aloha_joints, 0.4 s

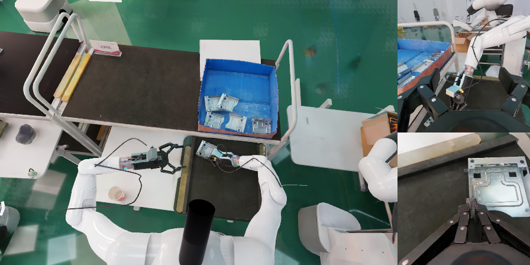R joints 77 -60 -62 35 -68 -58 2, 520 -88 52, 28 64 -72, 92 -39 1, 6. L joints -64 35 24 -73 39 81 -7, 389 46 448, 19 -98 -9, -98 -19 -7, 95. Camera 66 -12 1343, 45 0 -89, 3 -100 2
[-1.116, 0.606, 0.410, -1.279, 0.689, 1.419, -0.117, 1.00, 1.336, -1.052, -1.076, 0.615, -1.191, -1.008, 0.030, 0.06]

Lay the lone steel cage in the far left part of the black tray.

[-1.116, 0.606, 0.410, -1.279, 0.689, 1.419, -0.117, 1.00, 1.332, -1.049, -1.077, 0.628, -1.194, -1.002, 0.040, 0.26]
